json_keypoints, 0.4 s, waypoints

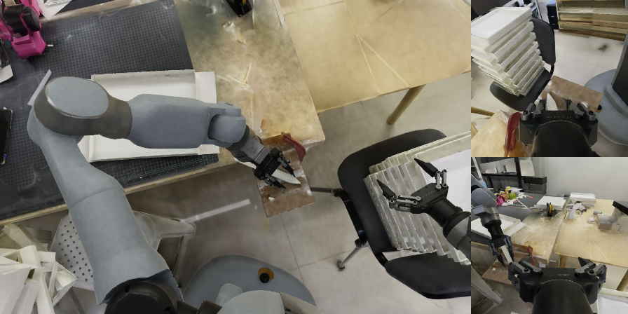R 452 -144 225, 56 66 -50, 77 -64 0, 102. L 378 68 44, -5 -66 -75, -93 30 -21, 39. Camera 113 122 1114, 25 10 -96, 37 -93 0
{"right": {"points": [385.0, -223.8, 284.4, 404.9, -105.0, 224.3, 498.5, -183.0, 224.8]}, "left": {"points": [383.6, 147.9, 133.3, 350.8, 77.2, 37.5, 405.3, 59.5, 49.9]}}

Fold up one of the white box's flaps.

{"right": {"points": [384.9, -223.8, 284.4, 405.0, -105.1, 224.2, 498.5, -183.1, 224.8]}, "left": {"points": [382.5, 148.3, 142.0, 348.5, 78.2, 45.9, 405.0, 59.8, 58.4]}}
